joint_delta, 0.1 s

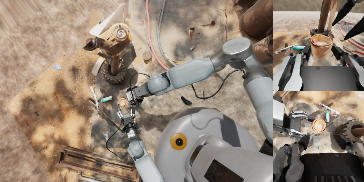R joints -16 48 -46 92 52 -40 -1, 481 -54 209, 32 42 -85, 79 -61 0, 74. L joints 58 -75 1 -68 -10 -10 14, 499 -15 157, 72 -61 -33, -64 -77 0, 62. Camera 419 -48 1307, 4 -6 -100, -84 -54 0

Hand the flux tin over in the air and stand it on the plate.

R430437523561597531637501 L475521521525469480499479
